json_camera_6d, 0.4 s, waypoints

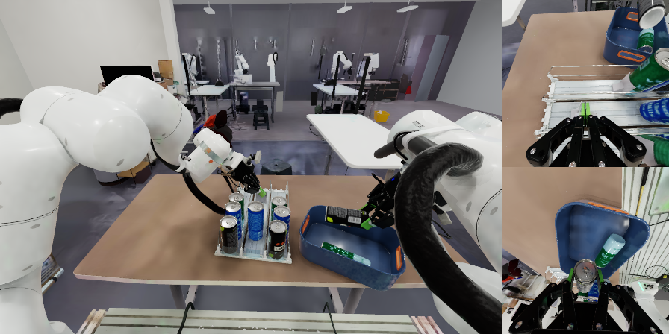R 333 149 602, -35 69 63, -33 54 -77, 53. L 47 109 858, 70 67 24, -14 46 -88, 1. Camera 569, -1 -88 -47
{"right": {"position": [0.333, 0.149, 0.602], "rotation": [0.876, 0.481, -0.031, -0.327, 0.545, -0.772], "gripper": 0.053}, "left": {"position": [0.047, 0.109, 0.858], "rotation": [0.702, -0.578, -0.416, -0.138, 0.462, -0.876], "gripper": 0.001}}

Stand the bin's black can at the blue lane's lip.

{"right": {"position": [0.290, 0.120, 0.585], "rotation": [0.972, 0.222, 0.072, -0.103, 0.683, -0.723], "gripper": 0.012}, "left": {"position": [0.047, 0.109, 0.858], "rotation": [0.702, -0.578, -0.416, -0.138, 0.462, -0.876], "gripper": 0.000}}
